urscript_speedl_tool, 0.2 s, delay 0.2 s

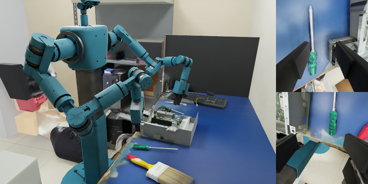R 6 526 970, 7 96 28, -15 28 -95, 72. L 275 596 1404, -26 94 -21, -60 -33 -72, 40. Camera 671, 0 34 94, 100 0 0

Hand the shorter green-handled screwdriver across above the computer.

speedl(in_tool([0.000, 0.000, 0.000, 0.00, 0.00, 0.00]), a=5) # right
rq_move(0) # right
speedl(in_tool([-0.007, 0.004, 0.018, 0.43, 0.16, 0.12]), a=5) # left
rq_move(114) # left
